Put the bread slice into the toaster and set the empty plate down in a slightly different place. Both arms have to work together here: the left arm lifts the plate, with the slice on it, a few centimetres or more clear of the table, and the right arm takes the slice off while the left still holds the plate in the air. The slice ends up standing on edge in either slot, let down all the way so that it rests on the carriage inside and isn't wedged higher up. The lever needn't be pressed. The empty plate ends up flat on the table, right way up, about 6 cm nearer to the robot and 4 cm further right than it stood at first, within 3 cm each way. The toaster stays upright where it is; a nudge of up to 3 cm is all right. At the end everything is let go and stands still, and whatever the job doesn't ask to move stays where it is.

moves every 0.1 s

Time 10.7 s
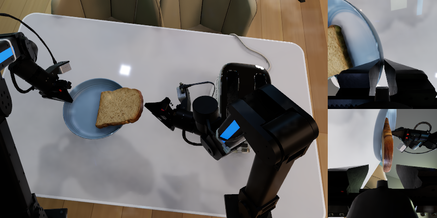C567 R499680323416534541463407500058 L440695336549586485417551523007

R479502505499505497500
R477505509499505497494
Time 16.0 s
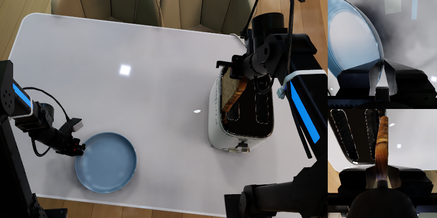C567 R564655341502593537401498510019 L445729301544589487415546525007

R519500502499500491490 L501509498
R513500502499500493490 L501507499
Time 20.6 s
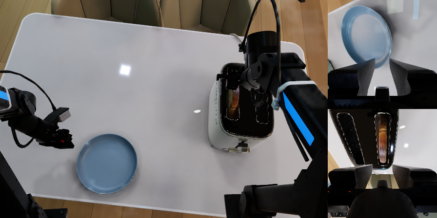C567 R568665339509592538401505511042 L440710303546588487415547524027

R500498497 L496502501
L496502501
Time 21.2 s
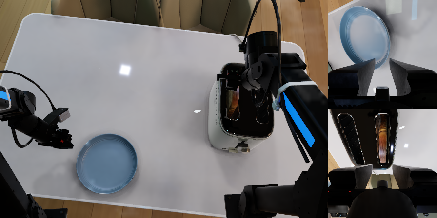C567 R568664339509592538401505511042 L439710303544589486415546524027

hold
hold
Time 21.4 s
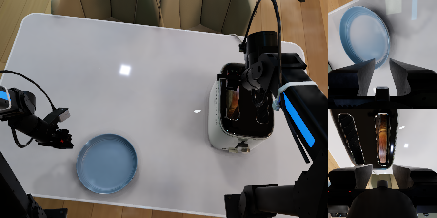C567 R568664339509592538401505511042 L439710303544589486415546524027

hold
hold
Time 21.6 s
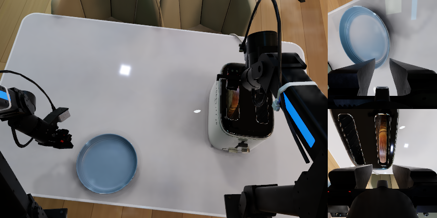C567 R568664339509592538401505511042 L439710303544589487415546524027

hold
hold
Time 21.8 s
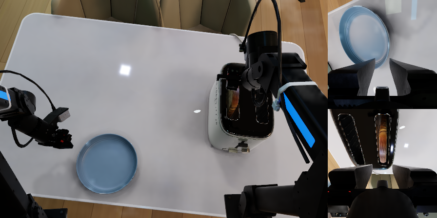C567 R568664339509592538401505511042 L439710303544589487415546524027

hold
hold
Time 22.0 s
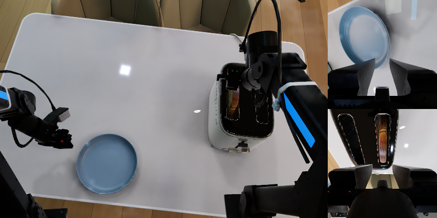C567 R568664339509592538401505511042 L439710303544589487415546524027

hold
hold
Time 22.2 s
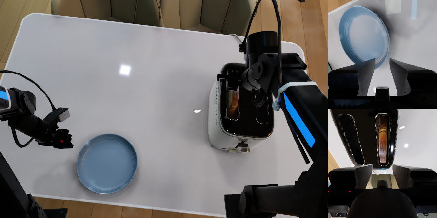C567 R568664339509592538401505511042 L439710303544589487415546524027

done
